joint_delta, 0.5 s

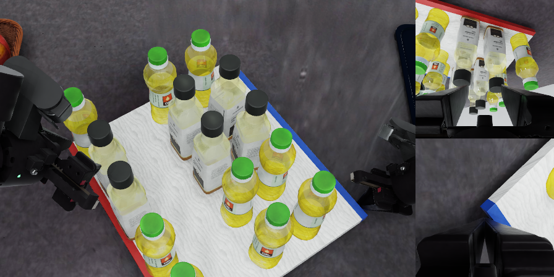R joints -5 102 59 -44 -29 -1, 307 -243 30, 5 48 -88, 2 88 48, 0. L joints -22 69 70 -54 8 13, 278 158 237, 45 -37 -81, 63 78 0, 49. Camera -2 2 760, 51 0 -86, 1 -100 0

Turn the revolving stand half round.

R557302288584490488500 L501493498510515509501
